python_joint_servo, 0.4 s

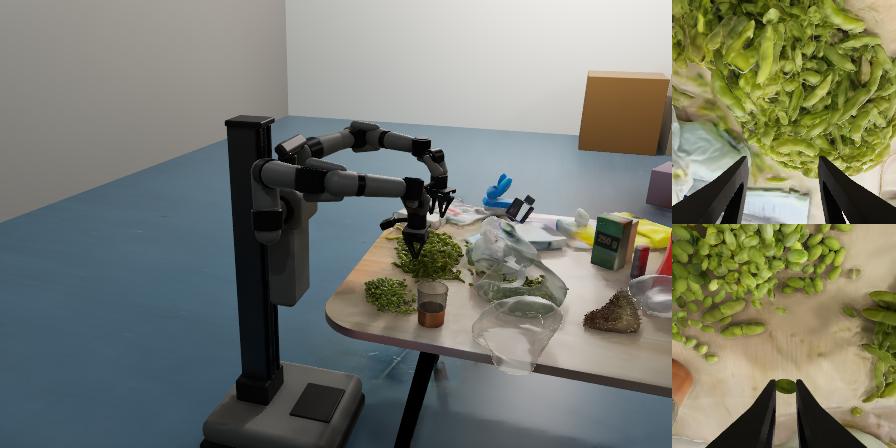R joints -97 37 -80 -82 -2 -52 -74, 470 -75 126, 1 0 -100, 5 100 0, 12. L joints -88 60 -65 -99 5 -1 -90, 489 195 172, 0 -1 -100, -85 52 0, 44. Torso joints 400. Base. Camera 749 -1728 830, -29 89 -34, 95 31 0
right.servo_j([-1.685, 0.643, -1.400, -1.423, -0.037, -0.900, -1.285])
right.gripper.move(0.012)
left.servo_j([-1.533, 1.040, -1.140, -1.729, 0.092, -0.012, -1.572])
left.gripper.move(0.044)
torso.move(0.400)
base.move(0.000, 0.000, 0.000)

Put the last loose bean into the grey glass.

right.servo_j([-1.686, 0.675, -1.426, -1.404, 0.029, -0.807, -1.317])
right.gripper.move(0.010)
left.gripper.move(0.045)
base.move(0.000, 0.000, 0.001)
